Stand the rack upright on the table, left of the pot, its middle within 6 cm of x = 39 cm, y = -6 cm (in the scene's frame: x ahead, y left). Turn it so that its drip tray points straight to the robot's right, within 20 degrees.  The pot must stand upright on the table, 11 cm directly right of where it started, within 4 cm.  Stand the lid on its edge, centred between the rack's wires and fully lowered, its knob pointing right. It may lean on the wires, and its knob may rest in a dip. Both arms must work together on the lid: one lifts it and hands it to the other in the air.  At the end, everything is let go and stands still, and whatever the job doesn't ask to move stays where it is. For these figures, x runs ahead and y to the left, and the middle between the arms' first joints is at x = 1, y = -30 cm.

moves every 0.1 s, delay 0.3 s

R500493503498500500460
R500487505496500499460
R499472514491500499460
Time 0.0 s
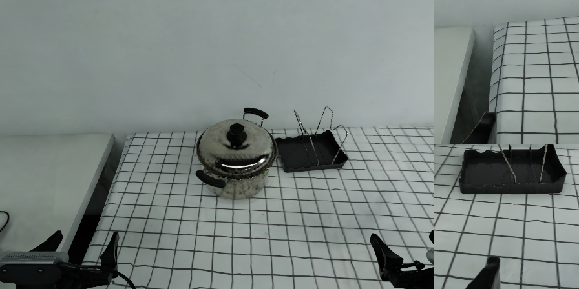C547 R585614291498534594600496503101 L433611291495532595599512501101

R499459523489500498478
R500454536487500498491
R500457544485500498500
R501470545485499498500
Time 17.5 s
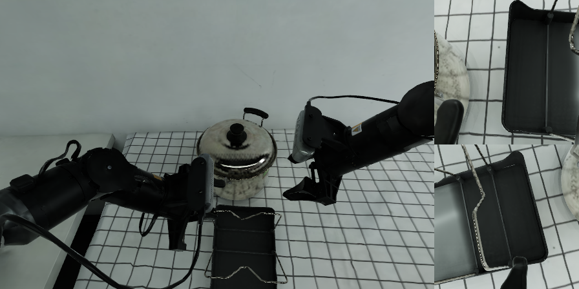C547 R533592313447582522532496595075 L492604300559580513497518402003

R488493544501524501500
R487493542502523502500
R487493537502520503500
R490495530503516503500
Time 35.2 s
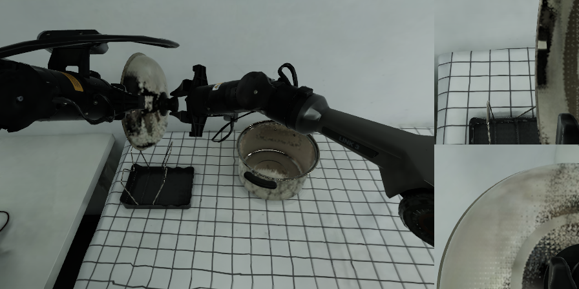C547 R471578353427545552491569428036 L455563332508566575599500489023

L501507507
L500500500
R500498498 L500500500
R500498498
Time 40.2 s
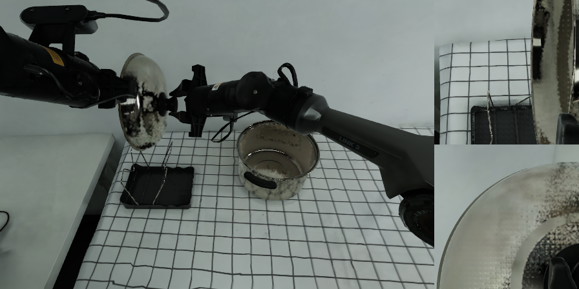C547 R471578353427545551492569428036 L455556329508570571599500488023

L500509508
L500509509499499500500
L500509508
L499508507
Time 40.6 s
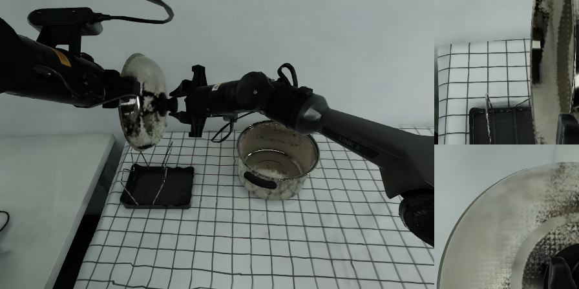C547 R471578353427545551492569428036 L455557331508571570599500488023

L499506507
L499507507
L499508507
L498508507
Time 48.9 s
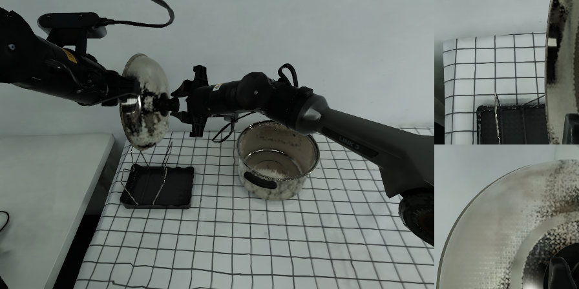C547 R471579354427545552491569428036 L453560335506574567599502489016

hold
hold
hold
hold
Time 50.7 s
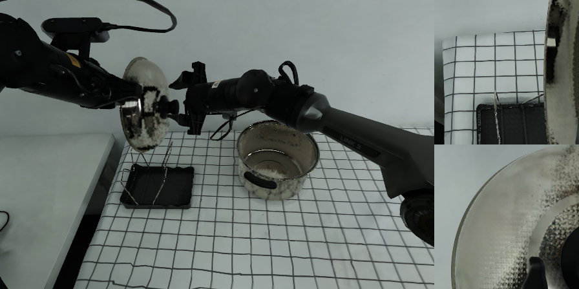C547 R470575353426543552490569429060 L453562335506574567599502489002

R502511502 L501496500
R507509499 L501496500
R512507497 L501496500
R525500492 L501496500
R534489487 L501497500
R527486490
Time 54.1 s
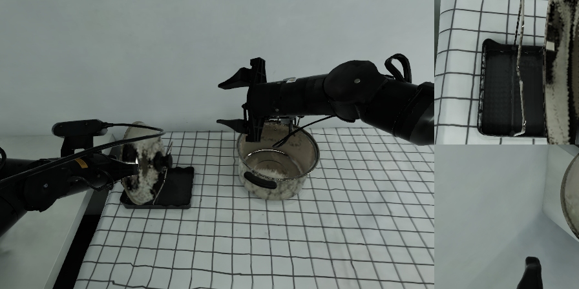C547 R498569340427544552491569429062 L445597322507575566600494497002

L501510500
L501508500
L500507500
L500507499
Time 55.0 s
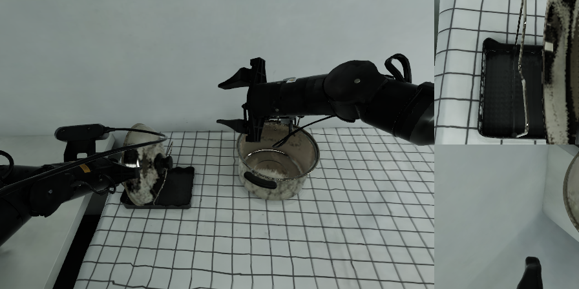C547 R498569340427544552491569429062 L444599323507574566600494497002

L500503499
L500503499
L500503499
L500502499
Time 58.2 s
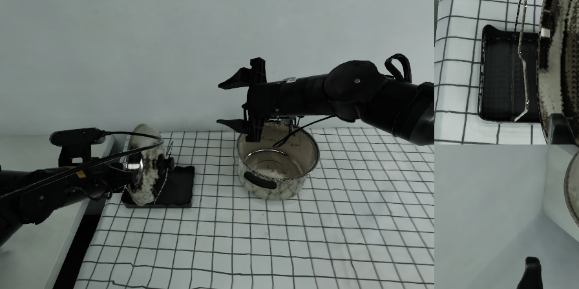C547 R498569340427544552491569429062 L445598318507576565600492498032

L498478486
L498486493
L498490497
L499491500
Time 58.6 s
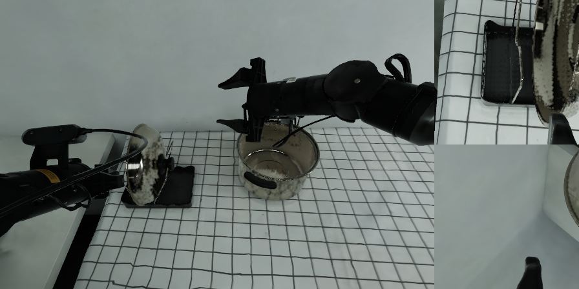C547 R498569340427544552491569429062 L444589310508576565600492498032

L498491501
L498491501
L499492501
L499493501
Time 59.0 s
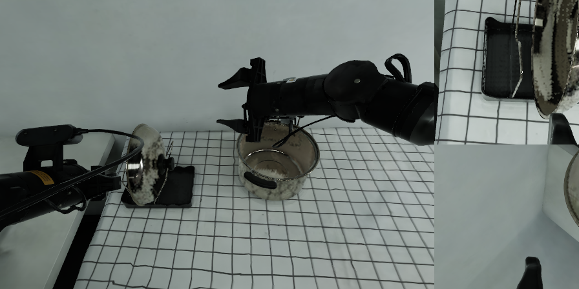C547 R498569340427544552491569429062 L444588309508576564600492498032

L499496501
L500498500
hold
hold
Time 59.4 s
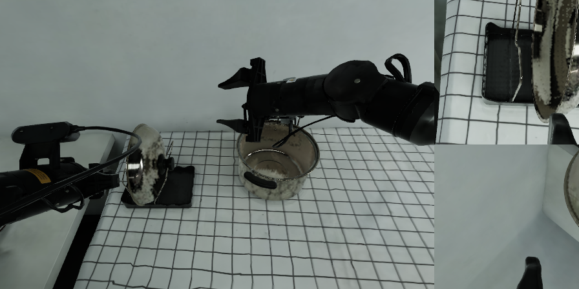C547 R498569340427544552491569429062 L444586309508575566600492498032

hold
hold
hold
hold
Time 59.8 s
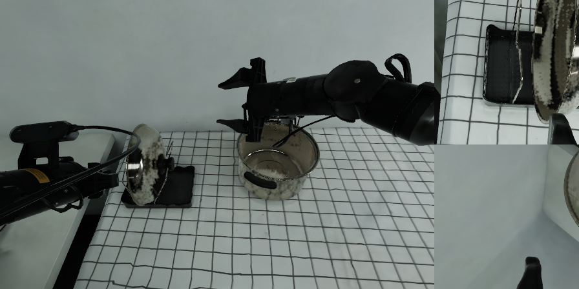C547 R498569340427544552491569429062 L444586309507575566600492498032

hold
hold
hold
hold
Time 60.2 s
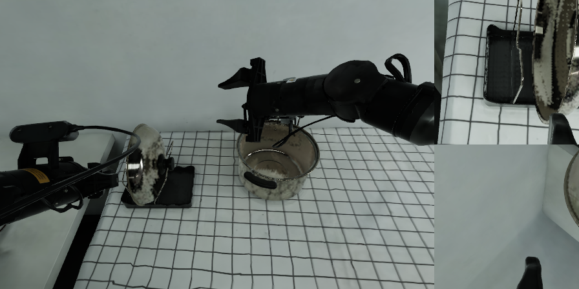C547 R498569340427544552491569429062 L443586309507575566600492498032

hold
hold
hold
hold
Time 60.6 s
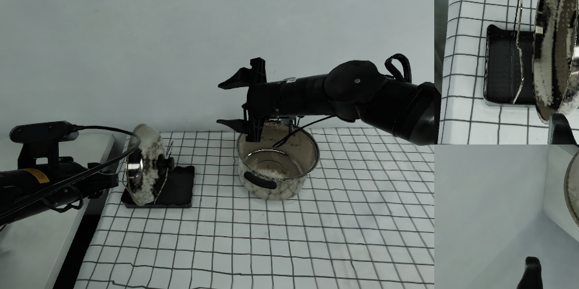C547 R498569340427544552491569429062 L443586309507575566600492498032

done
